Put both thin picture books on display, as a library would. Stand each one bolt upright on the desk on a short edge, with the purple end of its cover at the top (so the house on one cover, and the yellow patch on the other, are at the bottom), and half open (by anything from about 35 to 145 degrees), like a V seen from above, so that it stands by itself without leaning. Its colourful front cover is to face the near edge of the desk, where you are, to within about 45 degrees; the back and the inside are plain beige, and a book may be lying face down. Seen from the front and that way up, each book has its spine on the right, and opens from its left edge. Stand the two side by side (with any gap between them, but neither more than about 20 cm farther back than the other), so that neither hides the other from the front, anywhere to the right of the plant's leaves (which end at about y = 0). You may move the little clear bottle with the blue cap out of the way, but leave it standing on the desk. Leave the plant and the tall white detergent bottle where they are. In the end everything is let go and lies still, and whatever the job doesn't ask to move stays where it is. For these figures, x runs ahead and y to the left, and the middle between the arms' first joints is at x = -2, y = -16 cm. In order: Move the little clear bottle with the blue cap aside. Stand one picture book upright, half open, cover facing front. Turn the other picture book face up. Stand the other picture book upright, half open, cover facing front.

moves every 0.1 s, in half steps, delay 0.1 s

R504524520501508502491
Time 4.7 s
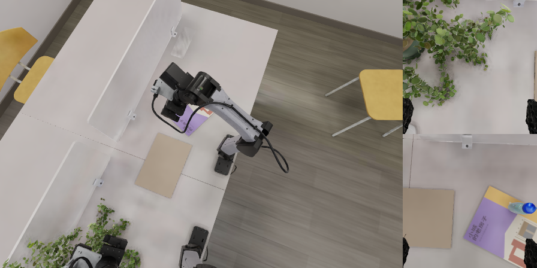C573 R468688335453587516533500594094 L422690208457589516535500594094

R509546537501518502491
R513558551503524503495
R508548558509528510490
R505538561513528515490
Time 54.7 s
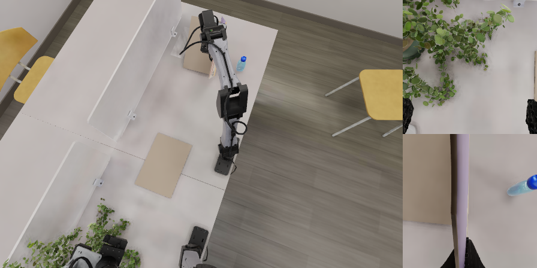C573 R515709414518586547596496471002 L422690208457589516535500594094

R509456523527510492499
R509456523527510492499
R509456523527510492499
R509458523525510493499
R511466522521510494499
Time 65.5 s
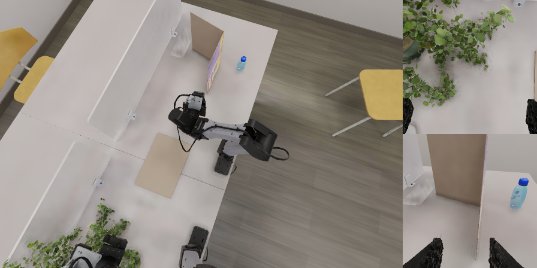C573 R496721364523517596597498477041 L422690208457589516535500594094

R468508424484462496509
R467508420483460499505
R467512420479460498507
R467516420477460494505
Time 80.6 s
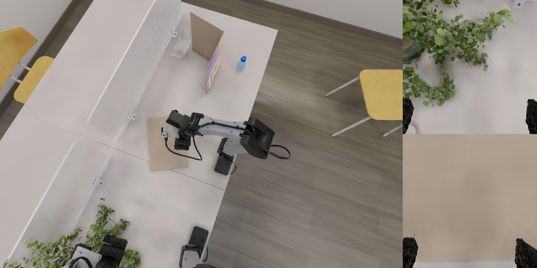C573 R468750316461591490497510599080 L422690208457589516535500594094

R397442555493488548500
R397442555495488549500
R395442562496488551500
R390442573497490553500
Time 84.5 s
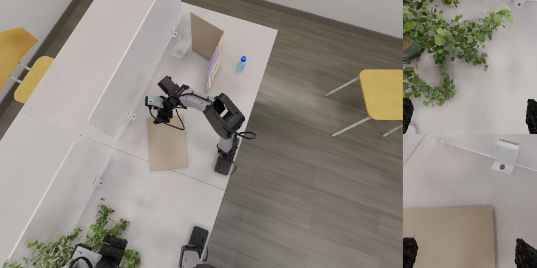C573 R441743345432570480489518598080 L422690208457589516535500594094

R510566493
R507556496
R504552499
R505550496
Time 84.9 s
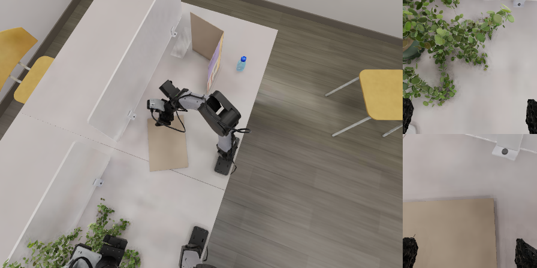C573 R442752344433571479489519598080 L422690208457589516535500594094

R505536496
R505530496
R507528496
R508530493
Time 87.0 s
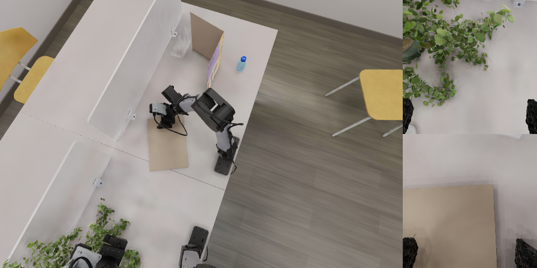C573 R442761345431570480489516598080 L422690208457589516535500594094

R505506496
R505506496
R505506496
R505506496
R505506496
R504502491497498497500
R504498484
R500498473497494497500
R499496461498490499500
R495496445498486499500
R492496429498484499500
R491496419497482497500
R492496415497480497500
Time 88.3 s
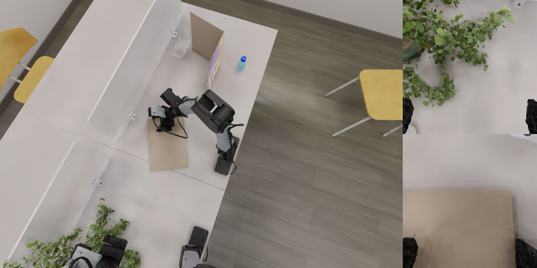C573 R441761339432570478483515597080 L422690208457589516535500594094

R492496413495478497500
R493496410493478496500
R497494411493476496500
R501494408493476496500
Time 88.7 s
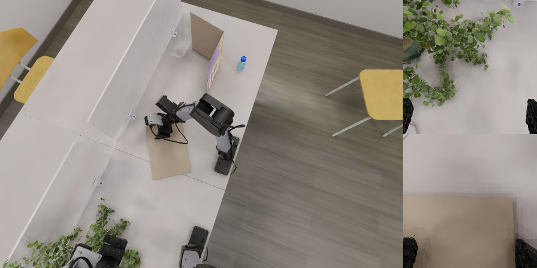C573 R438761330434570473475513596080 L422690208457589516535500594094

R504494407492476494500
R506494405492474494500
R510494405492474494500
R513494407492474494500
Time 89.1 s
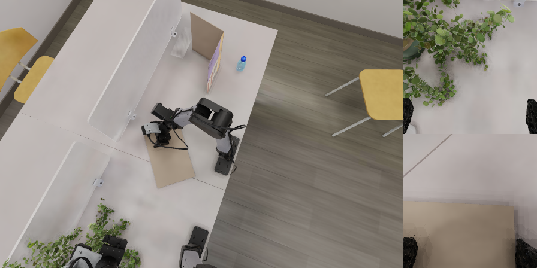C573 R436762318438570465462512592080 L422690208457589516535500594094

R516494406490474495500
R518494405490474493500
R523494406490474493500
R526494403490474493500
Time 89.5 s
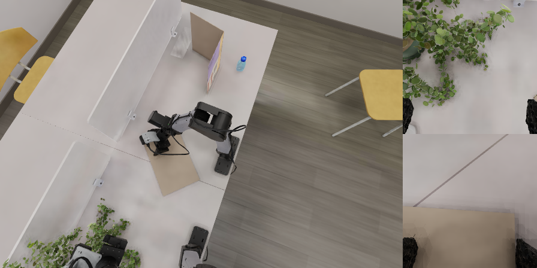C573 R436762307443570458452512587080 L422690208457589516535500594094

R530494404490474493500
R533494405490474493500
R535494411489476491500
R535494419491478490500
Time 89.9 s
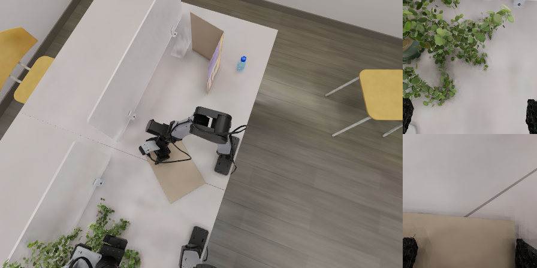C573 R438762296448571452442511580080 L422690208457589516535500594094

R534494430491482490500
R533494447491486490500
R530494454491488490500
R529494456491488490500
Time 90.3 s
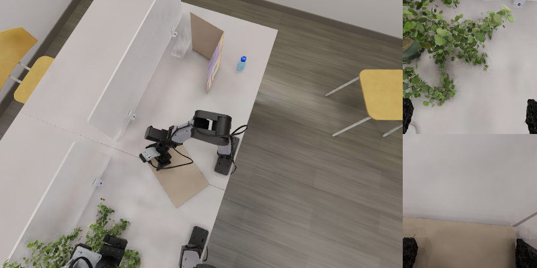C573 R439762289452571448436512576080 L422690208457589516535500594094

R530494454491488490500
R532496453491488492500
R531496456491488492500
R531496456491488492500
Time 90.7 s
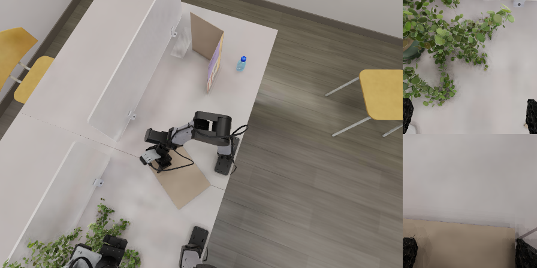C573 R440762286453571447434512574080 L422690208457589516535500594094

R530496458491488490500
R529496463491490490500
R527496469491492490500
R525496472491492490500
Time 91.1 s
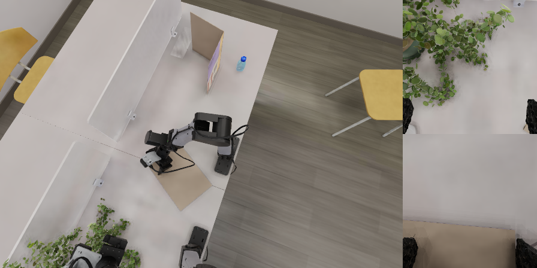C573 R441762284454571446432512572080 L422690208457589516535500594094

R525496472491492490500
R525496472491492490500
R525496472491492490500
R524496476493494492500
R520496482493496492500
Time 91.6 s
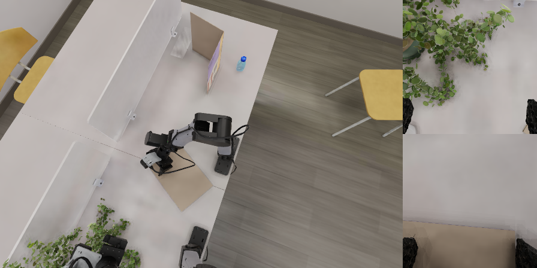C573 R442761282456570444431513571080 L422690208457589516535500594094

R518498489496498493500
R512498492496498495500
R508498498
hold
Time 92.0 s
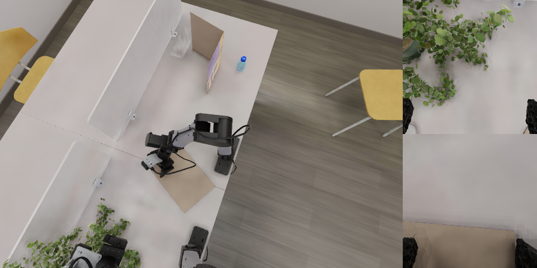C573 R444761280459570442430517570080 L422690208457589516535500594094

hold
hold
hold
hold
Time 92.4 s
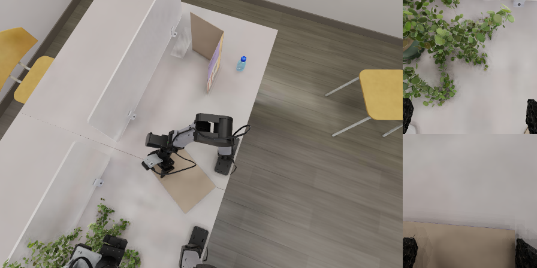C573 R444761280460570441430518569080 L422690208457589516535500594094

hold
R497500503
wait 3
R507500510502510501500
R518498518502520501500
R520500511502518501500
R507500502502514501500
R495500489503506503500
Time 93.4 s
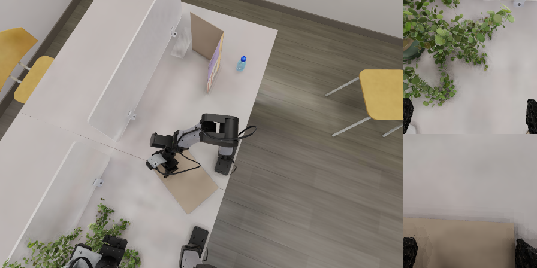C573 R449761280458570442433519572080 L422690208457589516535500594094

R499500475504498505500
R511500457502490506500
R517500445499484504500
R523500441499482504500
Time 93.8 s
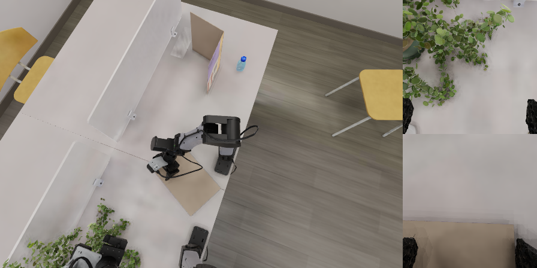C573 R451761276460571442431518570080 L422690208457589516535500594094

R526500440499482504500
R531498441499482504500
R533500441499480502500
R533500442499480502500
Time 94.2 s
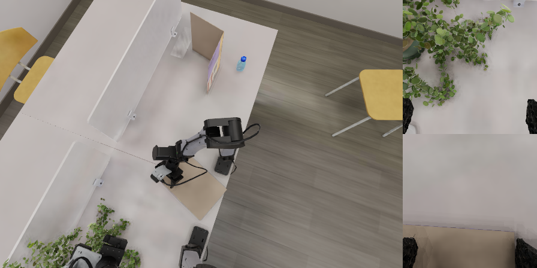C573 R456761266467571438423518561080 L422690208457589516535500594094

R534500444499480502500
R537500448499482502500
R533500455499484502500
R527500463499488502500
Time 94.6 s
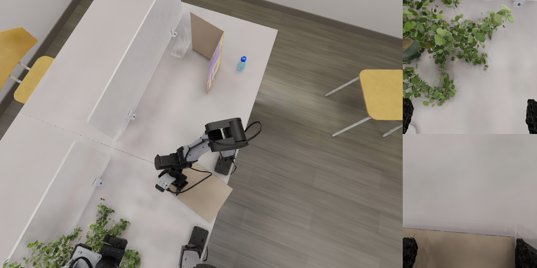C573 R463761257475571434416517551080 L422690208457589516535500594094

R514500477499494502500
R511500480499494502500
R511500482499496502500
R513500480497494503500
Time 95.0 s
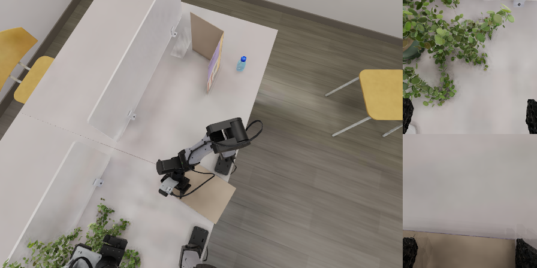C573 R466761254478571433413517547080 L422690208457589516535500594094

R513502482497494503500
R510502483499494502500
R511502482498494501500
R513502480498494501500
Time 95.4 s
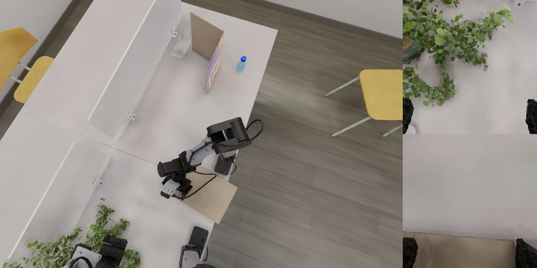C573 R468761252480571432412517544080 L422690208457589516535500594094

R508502485
R505502490
R500502494
R500502494
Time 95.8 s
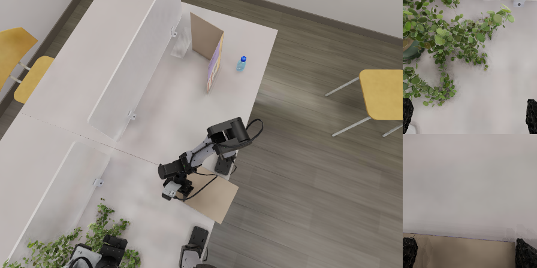C573 R469761250482571432411517541080 L422690208457589516535500594094

R500502494
R500502494
R500502494
R501502496
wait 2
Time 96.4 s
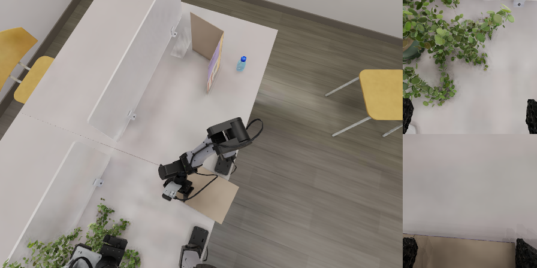C573 R470761250482571432410517541080 L422690208457589516535500594094

hold
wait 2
R490496503 L523518506496508493500
R481492507 L547538511492516488500
R474488512 L567552516489522482500
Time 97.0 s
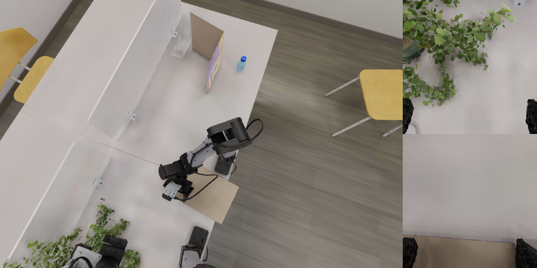C573 R470761250482570431410517541080 L422691209458589517536499593094

R467468514 L580556517484528482494
R463450515 L581554514481528485494
R456436515500500506500 L582556510479528483500
R455414517498506513500 L581558506477528484500
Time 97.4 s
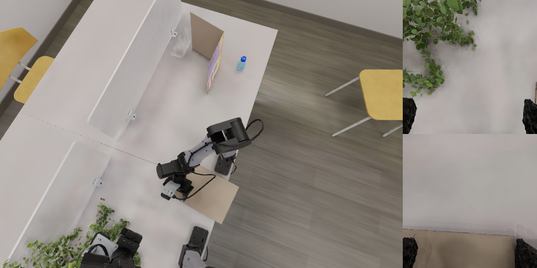C573 R470760251487573433412523542080 L433699213468593517548500588089

R452392520498512521500 L580558502473526487500
R450380521497516526500 L577558501474526489500
R451384533500524527500 L579556498473524491493
R454396549503532524500 L576556497472522496493
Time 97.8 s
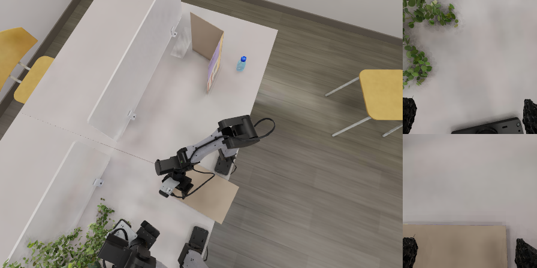C573 R470751254485573434414524546080 L445708217476596513563505578087

R458408556504536522500 L572554496472518498500
R460408562506540521493 L569556493471516500500
R461408565506542521493 L566556491470514504500
R461410565505540524500 L559552489473512506500
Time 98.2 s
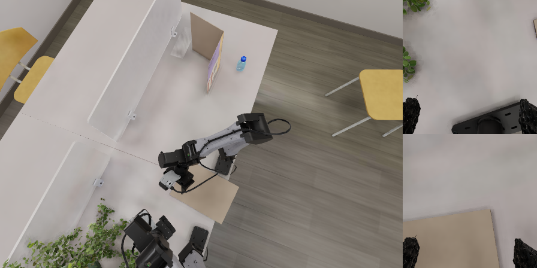C573 R470743261474575439422522559076 L457717220479598506576512564083

R460406570505540526500 L557550490474512512494
R463404573507542525500 L555550488475512515494
R463406567507538525500 L549546488478510517500
R466402570507540525494 L547542489479508521500
